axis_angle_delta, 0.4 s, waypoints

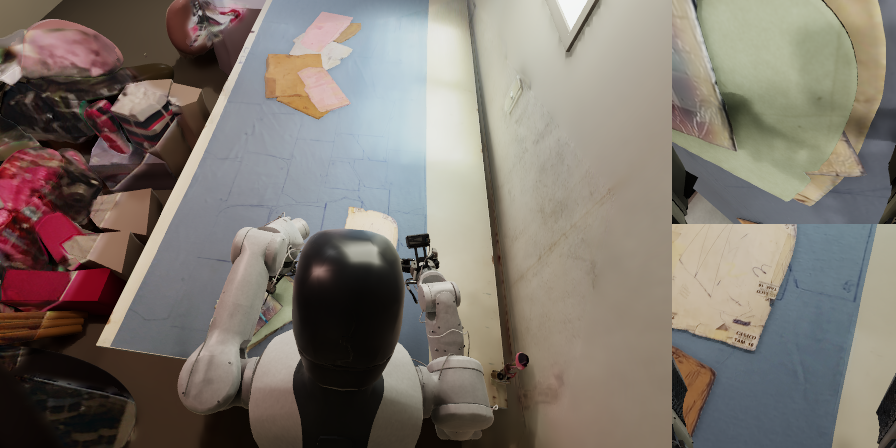R 462 -240 173, 83 12 -55, 17 -99 3, 120. L 405 227 25, -30 25 -92, 72 -57 -39, 120. Camera -111 -5 1241, 54 3 -84, 4 -100 0

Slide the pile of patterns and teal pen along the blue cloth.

left position: -1.1 0.3 0.4; rotation: 0.35 0.77 -0.54 0.4; gripper: 12.0
